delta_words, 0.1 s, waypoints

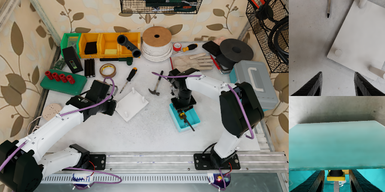R 161 794 350, 5 99 -16, 95 0 30, 29. L -186 735 362, 17 87 45, 93 0 -36, 39. Camera 840, -3 87 49, 100 4 0

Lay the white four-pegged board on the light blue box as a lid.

R right 10 up 50 near 10 tipnear 1 tipright 1 close 1 L up 1 tipaway 0 open 1
